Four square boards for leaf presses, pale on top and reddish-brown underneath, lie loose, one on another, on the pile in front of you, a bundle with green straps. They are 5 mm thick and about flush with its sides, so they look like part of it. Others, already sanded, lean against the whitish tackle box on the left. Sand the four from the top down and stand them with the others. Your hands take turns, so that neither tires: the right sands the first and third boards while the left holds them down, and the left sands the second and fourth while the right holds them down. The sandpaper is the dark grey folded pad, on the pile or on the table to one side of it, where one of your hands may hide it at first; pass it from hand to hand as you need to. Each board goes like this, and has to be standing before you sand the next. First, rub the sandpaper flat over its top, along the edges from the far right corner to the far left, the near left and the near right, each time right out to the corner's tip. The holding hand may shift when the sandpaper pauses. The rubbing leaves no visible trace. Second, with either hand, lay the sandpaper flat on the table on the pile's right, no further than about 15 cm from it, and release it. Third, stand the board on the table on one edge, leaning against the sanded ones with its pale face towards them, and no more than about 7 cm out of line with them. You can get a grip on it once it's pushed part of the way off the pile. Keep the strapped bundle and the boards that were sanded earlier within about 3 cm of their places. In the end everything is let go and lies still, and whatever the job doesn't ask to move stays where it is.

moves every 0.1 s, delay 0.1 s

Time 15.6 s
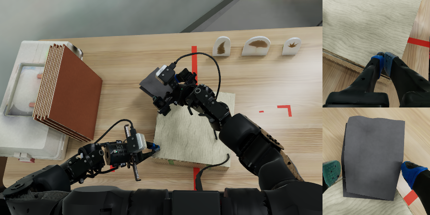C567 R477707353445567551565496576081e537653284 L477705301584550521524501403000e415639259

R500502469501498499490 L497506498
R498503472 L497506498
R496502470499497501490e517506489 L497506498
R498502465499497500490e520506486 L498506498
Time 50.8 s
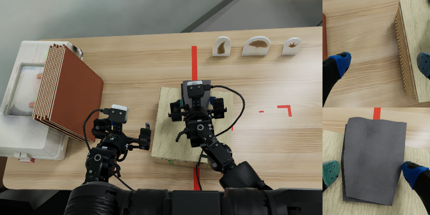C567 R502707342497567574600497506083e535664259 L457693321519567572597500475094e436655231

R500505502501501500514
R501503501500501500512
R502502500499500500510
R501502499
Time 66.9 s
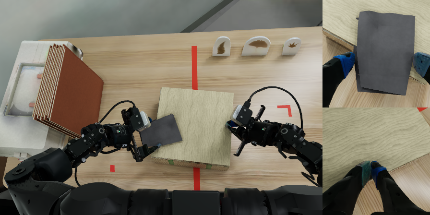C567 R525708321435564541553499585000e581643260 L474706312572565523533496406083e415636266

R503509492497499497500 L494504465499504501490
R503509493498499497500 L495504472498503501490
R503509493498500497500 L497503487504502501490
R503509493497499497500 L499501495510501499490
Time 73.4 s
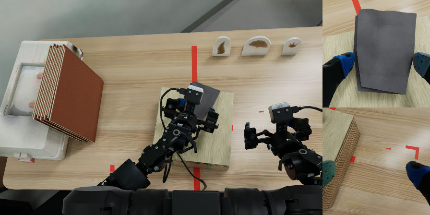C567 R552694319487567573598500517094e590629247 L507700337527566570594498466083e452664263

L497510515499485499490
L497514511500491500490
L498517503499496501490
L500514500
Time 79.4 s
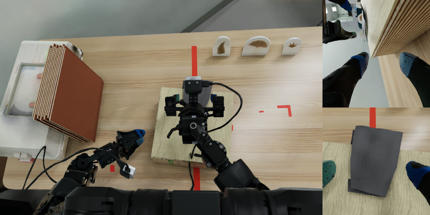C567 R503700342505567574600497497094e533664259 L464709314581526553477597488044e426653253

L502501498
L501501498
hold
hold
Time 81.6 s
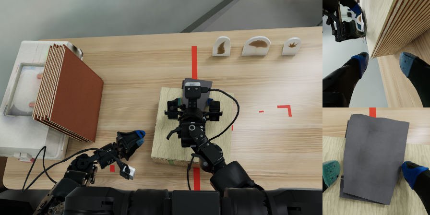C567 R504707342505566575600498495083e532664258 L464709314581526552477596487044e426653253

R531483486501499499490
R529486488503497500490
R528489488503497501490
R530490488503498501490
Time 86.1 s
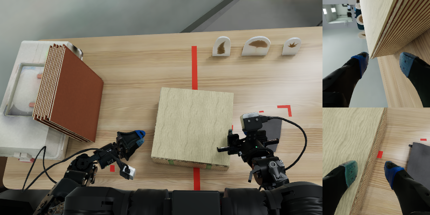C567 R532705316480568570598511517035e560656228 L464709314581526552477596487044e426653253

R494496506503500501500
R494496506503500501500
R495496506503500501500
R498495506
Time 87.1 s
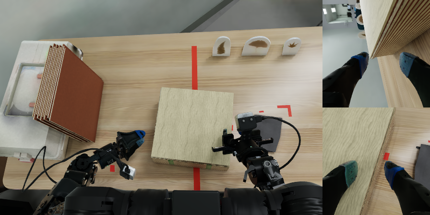C567 R529705316479568571598512518035e559657229 L464709314581526552477596487044e426653253

R501497503
R501498502
R501499502
hold
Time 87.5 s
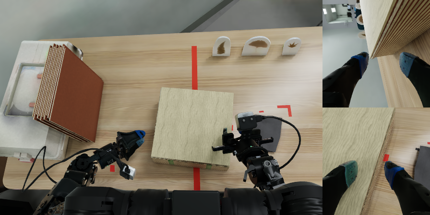C567 R529704317479567572598512518035e559657229 L464709314581526552477596487044e426653253

hold
hold
hold
R500508499
R500517498
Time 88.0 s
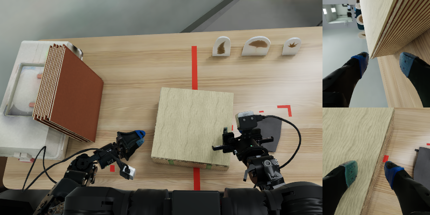C567 R529704318479565573598511518035e558657229 L464709314581526552477596487044e426653253

R500519496
R499515497
R487507500
R476505501
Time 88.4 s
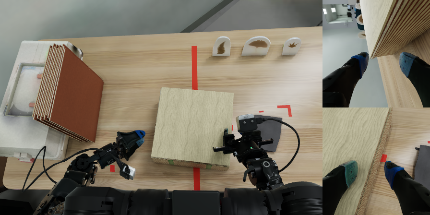C567 R529708318480565574598511517035e557658230 L464709314581526552477596487044e426653253

R469505499497499501500
R470505499497498501500
R470505498498498501500
R474505498
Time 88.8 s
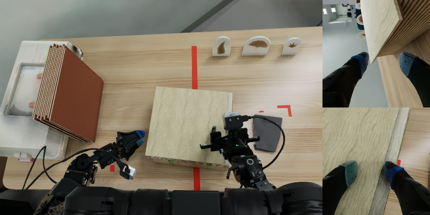C567 R519708320480564574598511517035e552660233 L464709314581526552477596487044e426653253

R478505497497498501500
R489494496497498500500
R498483495
R499484496
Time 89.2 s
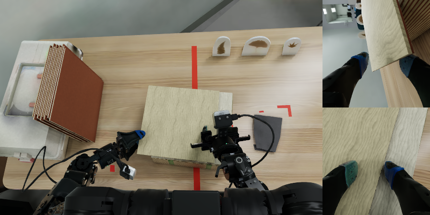C567 R515706320479566572598512518035e549661234 L464709314581526552477596487044e426653253

R499494497
R499502496
R500502497
R500502497
R500502497
R499502498
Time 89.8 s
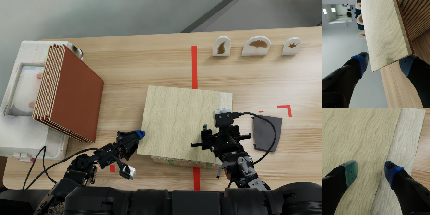C567 R515704320479566572598512518035e550661233 L464709314581526552477596487044e426653253

R499501499
hold
R515499498500503499514 L503500501
R530497496500506498514 L505500501
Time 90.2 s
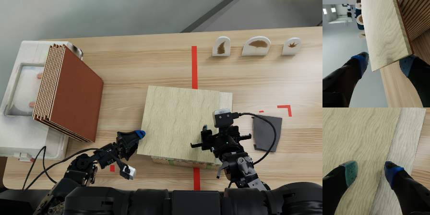C567 R516704319479566572598511518041e551660232 L464710314581527551476596487044e426653253

R540495497500508497508 L507500501
R524496499501505498500 L504500501
R524496500501505498516 L502500500
R531495498500506498516 Le506505495
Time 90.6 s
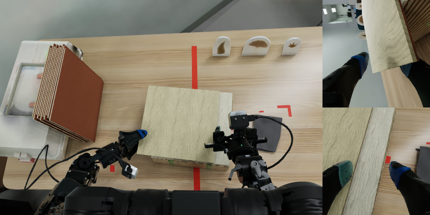C567 R527703318487567573599508510052e555658229 L466709314581526552477596488044e426653253

R540494498500507496509 Le507506494
R524496499501504498500
R524500499501505498514 L500499501500500500460
R531504498500506498514 L500500499500501500460
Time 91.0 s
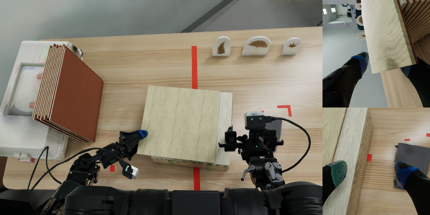C567 R539702317495567574600504502070e558656227 L466710314582527551477596487030e428655252

R535505498500506497508 L500500500500500500470
R530515497500506497510 L500500500500500500490
R526525497500505498509 L499500500500500501492e507505495
R525531496499505498505 L499500501500500500492e507505495
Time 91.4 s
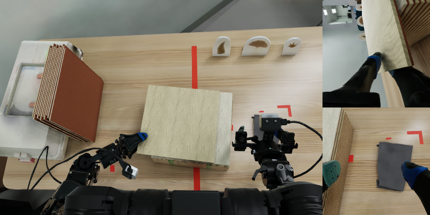C567 R551707316503566575600500496085e559655226 L466709314582527551476596488008e428655251

R524531497499505498509 L500501500499499500492
R523530500500505498509
R523531500500505498505
R515520500500504500500
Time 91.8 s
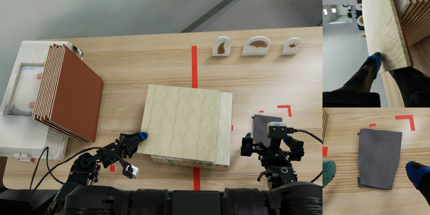C567 R559719314510567574599496490094e558656228 L467709314582526551477597488008e430656250

R507507501 L500486499504500493492
R502499504 L500472499508500486492e508505494
R501498504 L499466501508498485493e508505489
R501498504 L499469501504495486495
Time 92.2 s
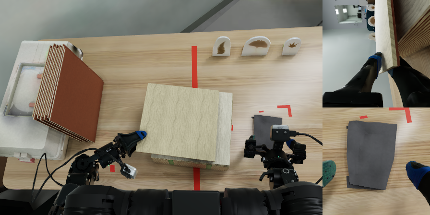C567 R561721314511567573599496489094e558657229 L466702314584512553490599493005e430656248

R501499503 L500470502498491487500
R501499502 L501471503493489488500
L499472502491489489496
L499473501491490489496e501493475
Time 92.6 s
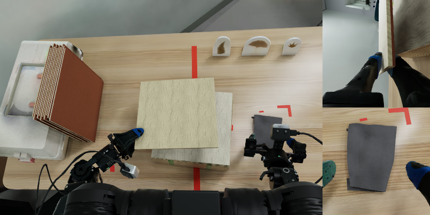C567 R561721314511567574599497488094e558657229 L466693314576507564508598480005e430654239

L497474502492489488496e503494477
L494475503492487488496
L491479503491488489496
L490480502491489489496
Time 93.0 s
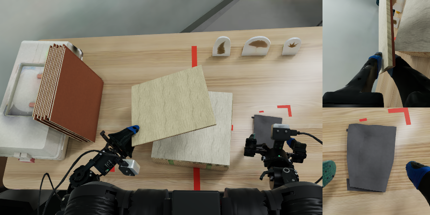C567 R561721314511567574599497488094e558657229 L464687314565508575527590467005e430651231

L486482503491489489496
L485483503492489489496
L484485503492489489496
L485485503492489489496
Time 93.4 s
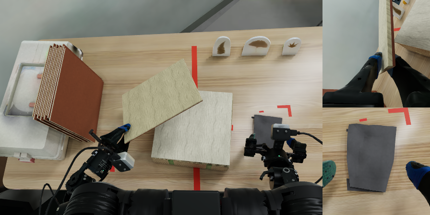C567 R561721314511567574599497488094e558657229 L457683314554513583546578458005e430647225

L485484503491489489496
L484484503491489489496
L484484503492489490496
L485485503492489490496
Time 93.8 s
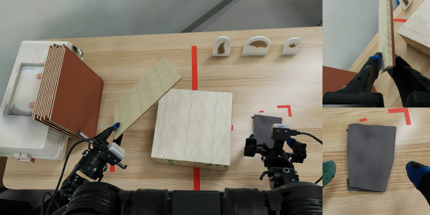C567 R561721314511567574599497488094e558657229 L451680315542523588563562454005e430644221

L486486503492489489496
L485487503492488489496
L484488504492488490496
L485488504492489490496
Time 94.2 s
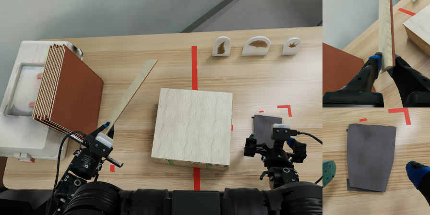C567 R561721314511567574599497488094e558657229 L444679315530534589579544457005e431642218

L485489504492489489496
L485490504492488489496
L485491504492488490496
L486491505492489490496
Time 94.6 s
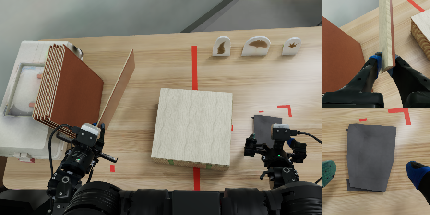C567 R561721314511567574599497488094e558657229 L438679315521546586591524465005e431642218

L486491506493489490496
L485492506493489491496
L485492506493489492496
L487492506495490493496
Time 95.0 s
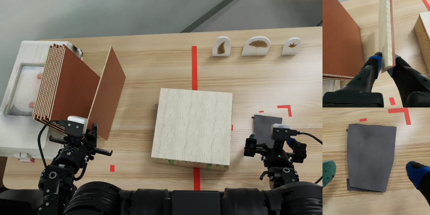C567 R561721314511567574599497488094e558657229 L433679315515558580597505478005e430643220

L490491507497492494496
L493492506500496497496
L493492506500496497496
L491494505498494496496
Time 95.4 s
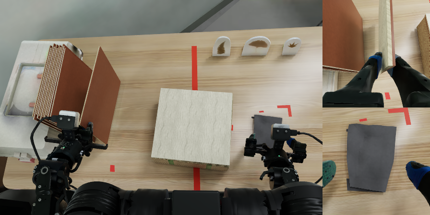C567 R561721314511567574599497488094e558657229 L431679316514562577599497484005e428643222

L489494505497493496496
L489494505497493495496
L492493505500495497496
L495493506502497500496
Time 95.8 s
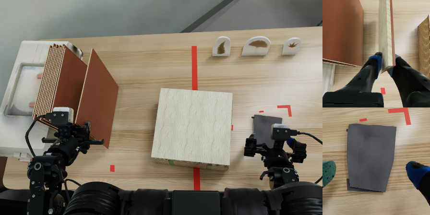C567 R561721314511567574599497488094e558657229 L428679316512567573599491492005e427643224

L497494505503498500496
L498494504503499500496
L499494504
L499494504
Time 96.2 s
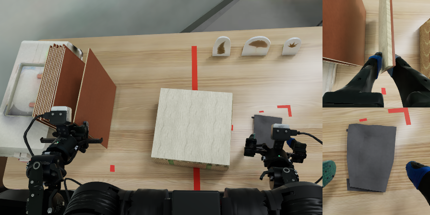C567 R561721314511567574599497488094e558657229 L427679316511567574599491493005e427643224

L499495503
L499496503
L500497502
hold
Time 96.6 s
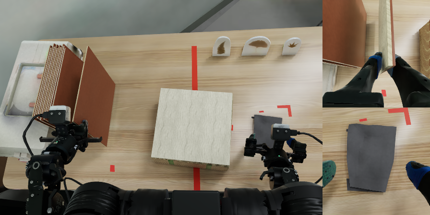C567 R561721314511567574599497488094e558657229 L427678317511565575599491493005e426643224

hold
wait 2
L488503503
L477506506
L470510506
